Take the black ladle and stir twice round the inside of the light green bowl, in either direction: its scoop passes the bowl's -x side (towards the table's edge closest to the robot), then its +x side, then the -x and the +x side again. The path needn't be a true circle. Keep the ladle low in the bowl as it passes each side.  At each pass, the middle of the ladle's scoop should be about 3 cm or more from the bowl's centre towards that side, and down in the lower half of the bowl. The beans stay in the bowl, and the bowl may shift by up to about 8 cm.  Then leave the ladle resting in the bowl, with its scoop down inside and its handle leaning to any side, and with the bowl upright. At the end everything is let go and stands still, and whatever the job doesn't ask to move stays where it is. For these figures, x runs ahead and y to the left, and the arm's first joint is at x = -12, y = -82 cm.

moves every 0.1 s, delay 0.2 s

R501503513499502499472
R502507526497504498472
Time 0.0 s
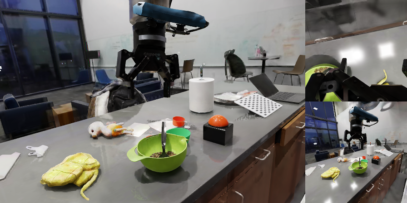C515 R497526354494598481412485455088e606457309

R503511539496506497475
R503513549495507497484
R501513553495507496493
R499508539497504497500
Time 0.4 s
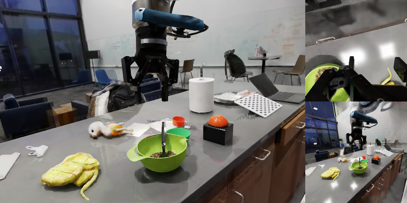C515 R499529362494597478409486461060e603456311

R498508538497504497500
R498508539497504497500
R500509545497505497500
R500506537497504498500
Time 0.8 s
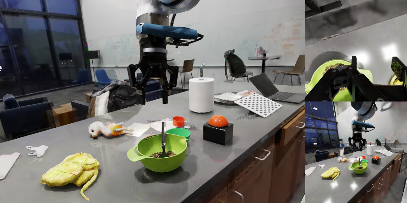C515 R500533373495597474406487467060e597454318

R500509539497504497500
R500510541496504497500
R500512546496505496500
R501514549495506496500
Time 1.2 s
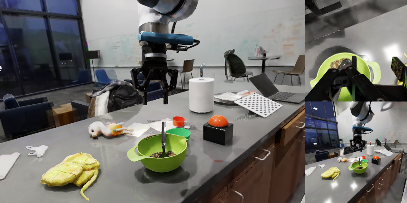C515 R501537383496596471404488474060e592454324

R501516551495506496500
R501517551495506496500
R500511537496503496500
R500510536496503496500
